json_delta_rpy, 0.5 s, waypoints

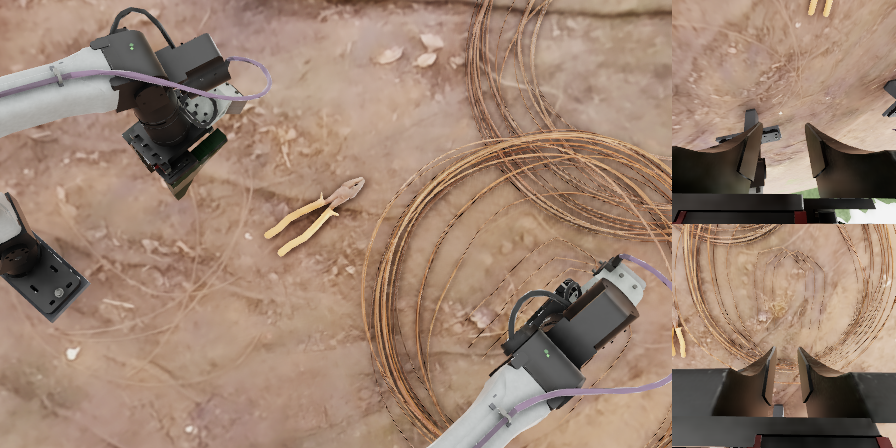R 395 -360 449, 55 -2 -83, -5 -100 -1, 29. L 224 188 442, -3 -17 -99, -11 -98 17, 60. Camera 68 -258 1570, 22 19 -96, 65 -76 0

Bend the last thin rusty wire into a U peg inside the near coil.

{"right": {"position": {"x": 2.2, "y": -1.7, "z": 0.4}, "rotation": {"roll": -0.6, "pitch": -0.7, "yaw": -0.4}}, "left": {"position": {"x": 0.0, "y": 0.0, "z": -0.1}, "rotation": {"roll": 0.1, "pitch": 0.0, "yaw": 0.1}, "grip": 0.69}}
